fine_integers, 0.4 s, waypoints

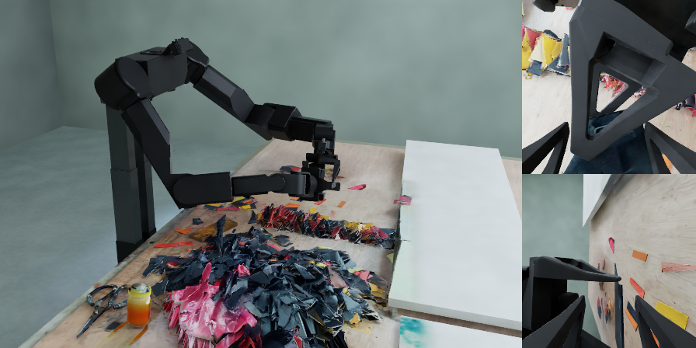R 550 54 109, 27 91 -31, 6 -33 -94, 50. L 536 62 108, 11 -65 -75, -98 -20 3, 74. Camera 980 -1734 812, -32 88 -34, 94 34 0
54983,5404,10943,-18882,1326,-2980,4964,53580,6250,10805,19973,-16102,7344,7398

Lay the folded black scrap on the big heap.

54956,5549,10783,-18911,1325,-2957,5048,53892,5467,11629,19694,-16447,7440,3384
